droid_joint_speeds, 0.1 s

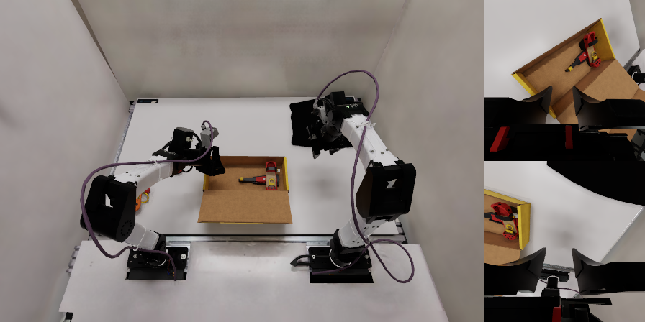R joints 6 94 83 -60 -2 -8, 333 -270 165, 32 6 -94, 24 -97 2, 55. L joints -18 84 47 -10 29 -3, 307 112 109, 42 -65 -63, -57 -73 38, 48. Camera -209 2 946, 54 2 -84, 1 -100 -2

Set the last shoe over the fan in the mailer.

[0.00, -0.04, -0.05, 0.05, 0.01, 0.00, 0.37, 0.14, -0.03, 0.09, -0.30, -0.23, -0.46, 0.39]
